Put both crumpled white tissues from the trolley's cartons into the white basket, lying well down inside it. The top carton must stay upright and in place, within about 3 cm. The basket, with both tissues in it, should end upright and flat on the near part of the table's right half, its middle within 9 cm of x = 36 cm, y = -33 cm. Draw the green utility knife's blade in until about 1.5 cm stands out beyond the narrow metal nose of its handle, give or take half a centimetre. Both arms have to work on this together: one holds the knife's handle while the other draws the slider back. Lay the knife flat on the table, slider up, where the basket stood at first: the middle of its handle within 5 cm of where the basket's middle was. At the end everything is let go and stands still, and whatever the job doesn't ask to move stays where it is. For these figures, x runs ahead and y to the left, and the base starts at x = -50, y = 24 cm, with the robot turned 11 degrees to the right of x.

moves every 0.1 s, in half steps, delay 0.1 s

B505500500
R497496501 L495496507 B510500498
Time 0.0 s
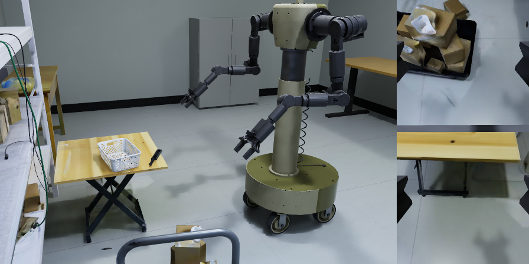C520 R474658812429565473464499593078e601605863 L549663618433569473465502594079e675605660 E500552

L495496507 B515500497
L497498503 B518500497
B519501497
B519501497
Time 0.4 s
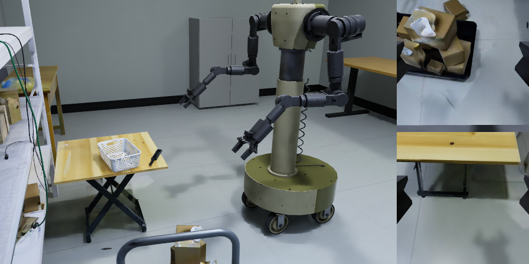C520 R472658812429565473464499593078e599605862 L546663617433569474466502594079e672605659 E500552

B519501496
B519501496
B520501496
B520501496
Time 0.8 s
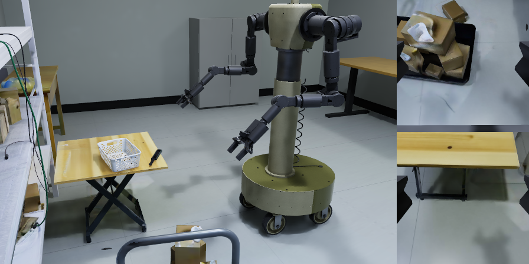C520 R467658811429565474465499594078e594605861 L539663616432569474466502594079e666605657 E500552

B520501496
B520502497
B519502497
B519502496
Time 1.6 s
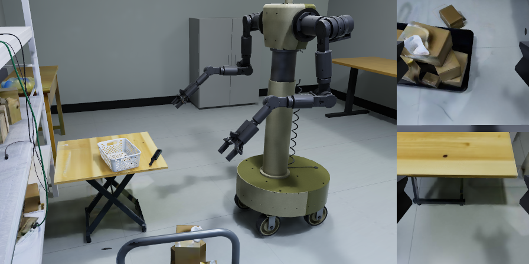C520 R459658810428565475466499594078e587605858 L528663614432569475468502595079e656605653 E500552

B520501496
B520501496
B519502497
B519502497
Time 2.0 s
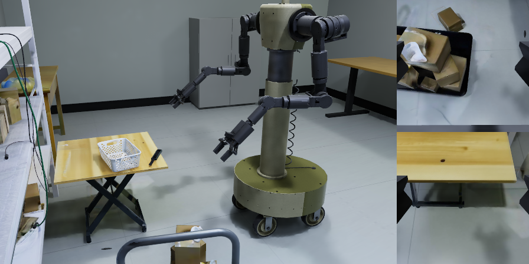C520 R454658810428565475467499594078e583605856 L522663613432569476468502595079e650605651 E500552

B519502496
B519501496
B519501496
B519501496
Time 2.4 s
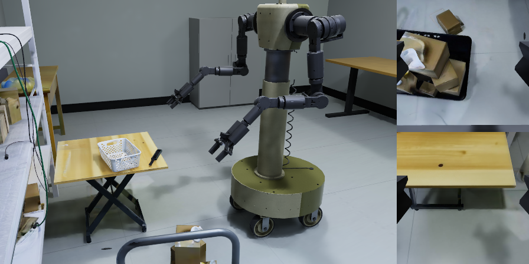C520 R450658809428565476468499595078e579605855 L517663612432569476469502595079e645605649 E500552

B520501496
B520501496
B520501496
B520501497
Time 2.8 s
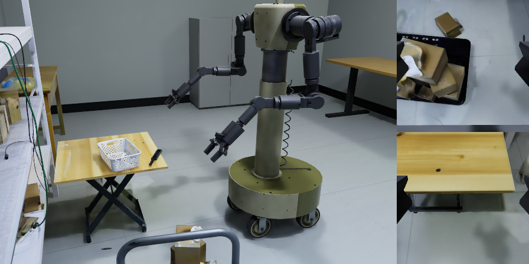C520 R446658809428565477468499595078e575605854 L511663612432569477470502595079e640605648 E500552

B519501497
B519501496
B519501496
B519501496
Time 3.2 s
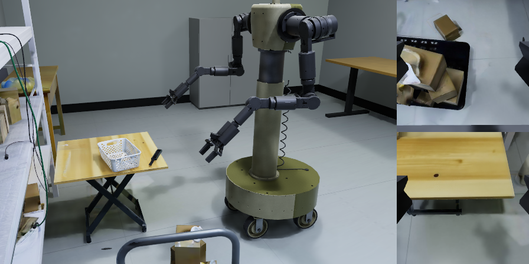C520 R442658809428565477469499595078e572605853 L506663611431569477470502595079e635605646 E500552

B520501496
B520501496
B520501496
B520501496
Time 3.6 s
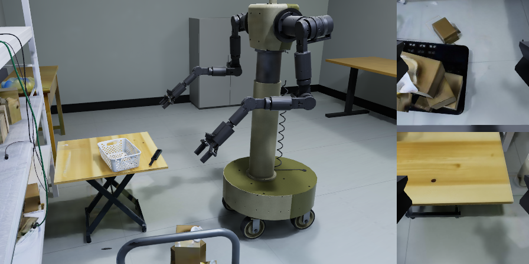C520 R438658808428565478470499595078e567605851 L500663610431569478471502596079e629605644 E500552

B519500497
B519500497
B519500496
B519500496
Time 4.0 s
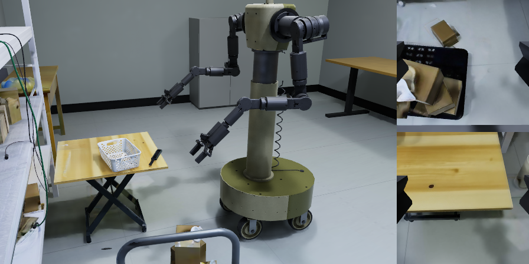C520 R433658808427565478470499595078e563605850 L495663609431569478472502596079e624605642 E500552

B520500496
B520500496
B520500496
B520500496
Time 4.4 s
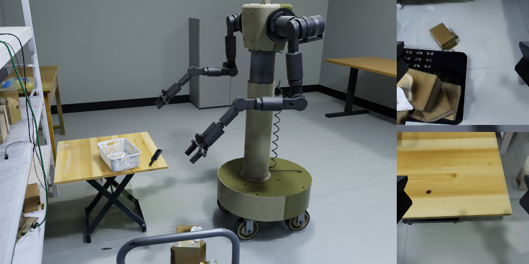C520 R429658808427565479471499596078e560605849 L489663608431569479473502596079e618605641 E500552

B519500496
B519500497
B519500497
B520500496
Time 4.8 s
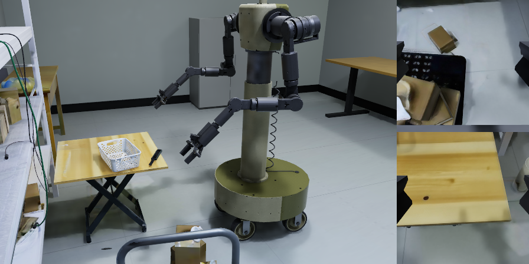C520 R425658807427565479472499596078e556605847 L483663608431569479473502596079e613605639 E500552

B520500496
B520500496
B520500496
B519500496
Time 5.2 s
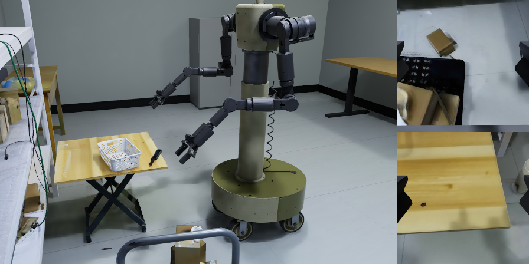C520 R421658807427565480472499596078e552605846 L477663607431569480474502597079e607605638 E500552

B519500496
B519500496
B519500496
B520500497
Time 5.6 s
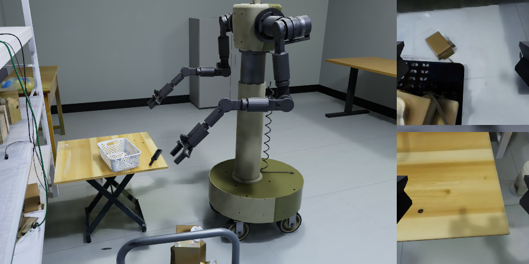C520 R417658807427565480473499596078e548605845 L473663607430569480475502597079e603605636 E500552

B520500497
B520500496
B520500496
B520499496
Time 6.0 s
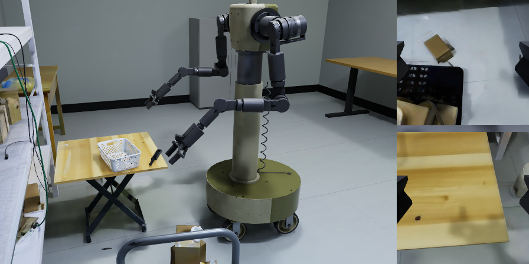C520 R413658807427565481474499596078e544605844 L467663606430569481475502597079e597605635 E500552

B519499496
B519499496
B519500496
B519500496
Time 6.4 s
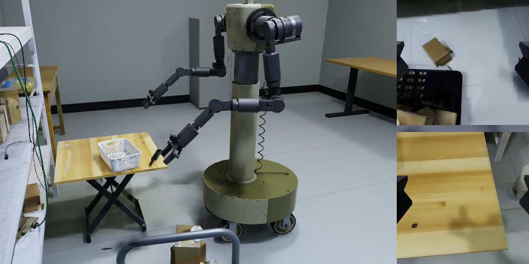C520 R408658807426565481475499597078e540605843 L460663606430569481476502597079e591605633 E500552

B520500497
B520500497
B520500496
B520500496
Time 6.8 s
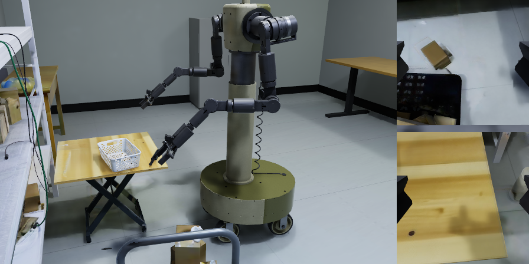C520 R404658807426565482475499597078e536605842 L456663605430569482477502597079e586605632 E500552

B520500496
B519500496
B519500496
B519500496
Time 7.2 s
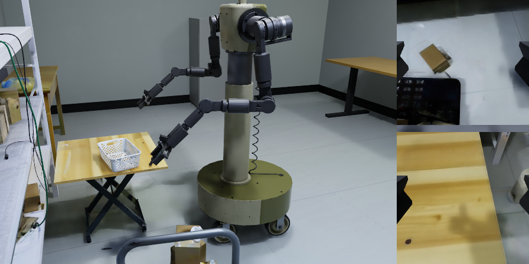C520 R400658807426565482476499597078e532605841 L450663605430569482477502597079e581605631 E500552

B520500496
B520500496
B520500496
B520500497
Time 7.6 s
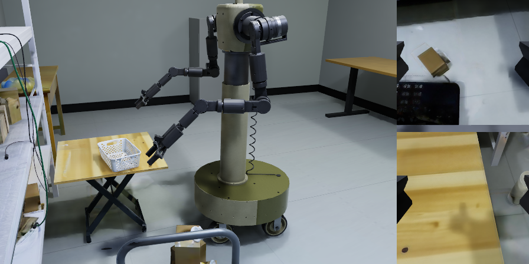C520 R396658807426565483477499597078e528605840 L443663605430569483478502598079e575605629 E500552

B519500497
B519500497
B519500496
B520500496
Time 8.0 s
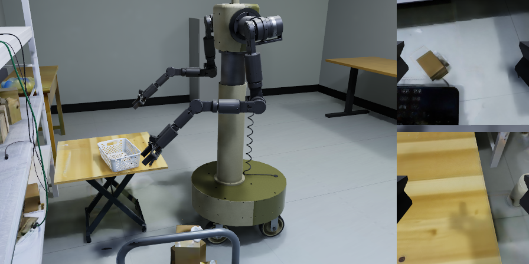C520 R391658807426565483477499597078e524605839 L438663604430569483479502598079e569605628 E500552

B520500496
B520500496
B520500496
B520500496
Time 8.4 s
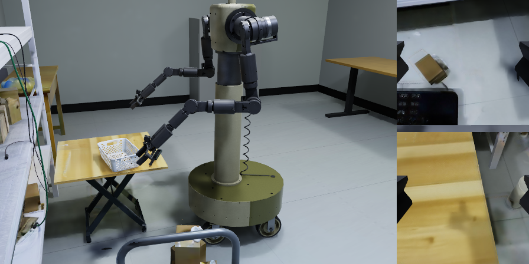C520 R387658807426565484478499598078e520605838 L432663604429569484480502598079e564605627 E500552

B519500496
B519500496
B519500497
B520500497
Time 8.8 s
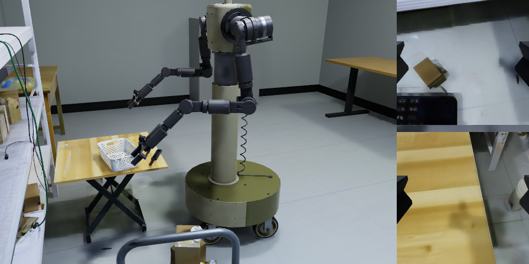C520 R383658807426565484479499598078e517605838 L427663604429569484480502598079e559605626 E500552

B520500496
B520500496
B520500496
B519500496
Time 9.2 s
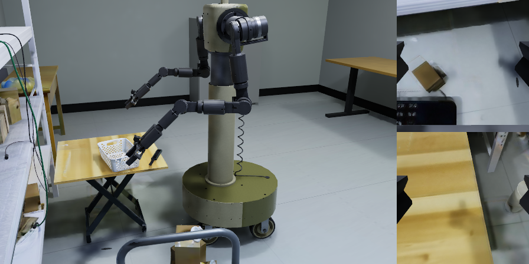C520 R379658807426565485479499598078e512605837 L421663603429569485481502598079e552605624 E500552

B519500496
B519500496
B520500497
B520500497
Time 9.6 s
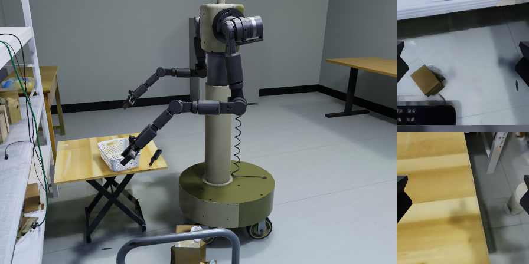C520 R375658807426565486480499598078e508605836 L415663603429569485482502598079e547605623 E500552

B520500496
B520500496
B520500496
B520500496
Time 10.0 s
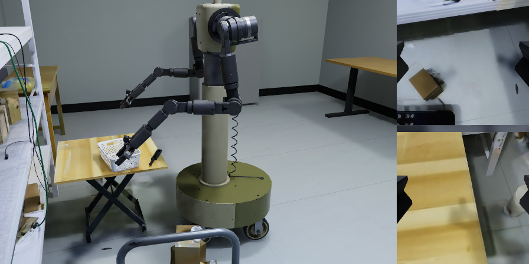C520 R371658807425565486481499598078e505605835 L410663603429569486482502598079e542605622 E500552

B519500496
B519500496
B519500496
B519500497
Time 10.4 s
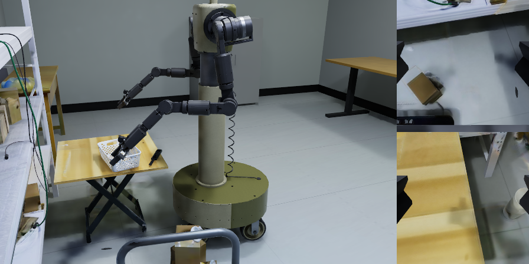C520 R366658808425565487482499598078e500605834 L404663603429569486483502599079e536605621 E500552

B520500497
B520500496
B520500496
B520500496
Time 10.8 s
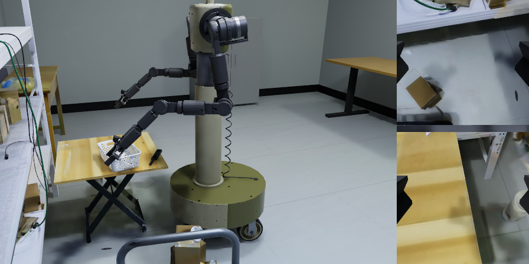C520 R362658808425565487482499598078e496605834 L398663603429569487484502599079e530605620 E500552

B520500496
B520500496
B519500497
B514500498
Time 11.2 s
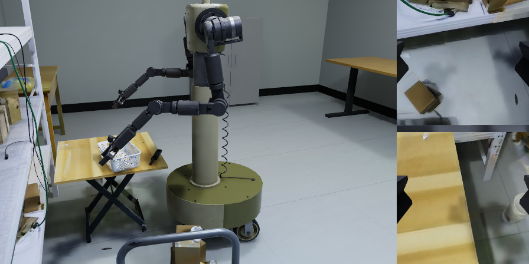C520 R358658808425565488483499599078e493605833 L393663603429569487485502599079e526605619 E500552

B509499498
B505499499
hold
hold
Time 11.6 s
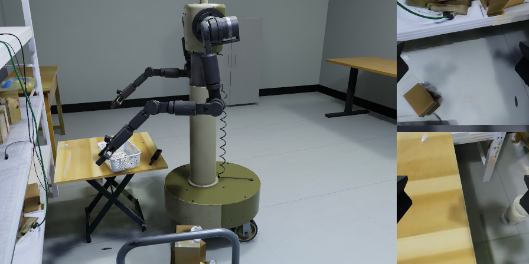C520 R356658808425565488483499599078e490604833 L390663603429569487485502599079e523605619 E500552

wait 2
R508502489500492500500 L517504496502496498500
R515502478500484500500 L534508491503492496500
R529504458502470498495 L565518484505486491500
R541508441503458496495 L589524475508482489500
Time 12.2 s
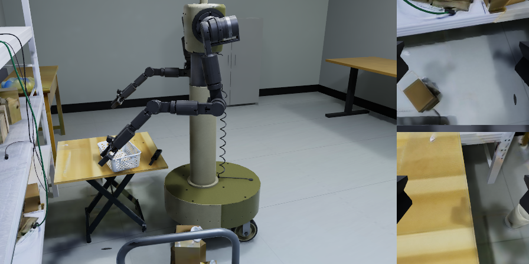C520 R358658805426565481474499597078e490603839 L395664602430571486481501598079e526605621 E500552

R551508429503448496491 L612530470508478487500
R556510423503444496494 L624532468510474485500
R556508421501442496493 L628532469511472483500
R556508421501442496495 L628532467511474483500
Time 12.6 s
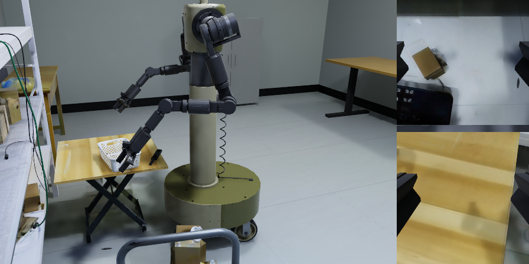C520 R371661787444568453435498576067e483596857 L421670596442579479462496592079e540603627 E500552

R554506421501444496493 L626532466511474483500
R556506419501442496495 L628534466511472483500
R554504419501442496493 L626532468510472485500
R555504417501444496495 L626532468510474485500e556474502
